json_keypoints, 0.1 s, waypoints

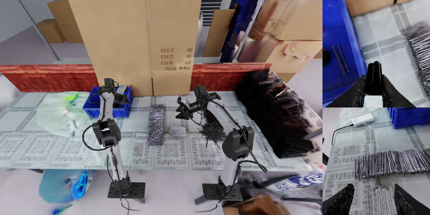R 381 -27 234, 3 81 -58, 99 -11 -10, 55. L 535 344 193, 52 -23 -82, -32 -95 6, 22. Camera -113 57 877, 65 2 -76, 2 -100 -2
{"right": {"points": [377.8, -124.7, 304.2, 343.8, -23.2, 238.1, 418.0, -31.2, 230.3]}, "left": {"points": [471.9, 371.7, 291.5, 528.1, 324.2, 194.4, 541.5, 363.9, 191.8]}}

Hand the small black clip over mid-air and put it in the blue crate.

{"right": {"points": [369.0, -145.4, 308.1, 330.8, -45.6, 241.4, 405.5, -54.9, 228.5]}, "left": {"points": [494.1, 399.7, 299.8, 573.4, 387.1, 210.1, 574.4, 407.1, 210.4]}}
